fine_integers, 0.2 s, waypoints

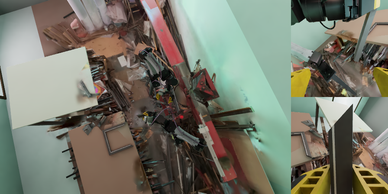R -240 -44 266, -72 59 -36, 47 80 36, 27. L -38 16 257, -58 -78 -25, -67 63 -40, 94. Camera -248 -97 1397, 7 17 -98, 93 -36 0
-23956,-4391,26577,-2845,-19885,-7084,2733,-3805,1561,25675,4834,-18732,9394,9368

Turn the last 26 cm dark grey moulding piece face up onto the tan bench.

-25924,-3376,25057,-5202,-20321,-5430,0,-2450,2359,25487,5570,-18801,9350,9440
